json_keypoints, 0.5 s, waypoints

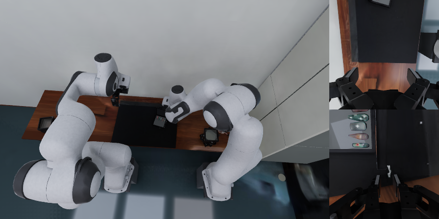R 380 -27 36, -1 -1 -100, 98 -19 -1, 22. L 330 309 311, 1 2 -100, -100 0 -1, 85. Camera -178 17 1156, 47 3 -88, 7 -100 1
{"right": {"points": [381.0, -25.7, 156.0, 359.2, -23.2, 36.2, 400.5, -31.3, 35.9]}, "left": {"points": [329.1, 306.0, 430.9, 277.7, 308.9, 310.4, 382.6, 308.5, 311.3]}}

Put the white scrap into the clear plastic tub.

{"right": {"points": [386.9, -23.7, 140.9, 365.9, -20.0, 20.9, 407.4, -27.1, 20.8]}, "left": {"points": [329.2, 306.0, 430.9, 277.7, 308.8, 310.5, 382.7, 308.5, 311.4]}}
